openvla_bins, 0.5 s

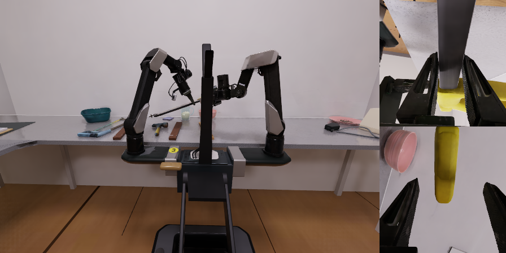R 116 -175 1044, -36 -8 93, -34 -92 -21, 61. L 21 -149 1085, 52 83 21, -5 -22 97, 22. Camera 389, 0 -95 -31

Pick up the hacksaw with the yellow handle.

117 128 163 126 125 127 178 128 128 128 128 128 128 0
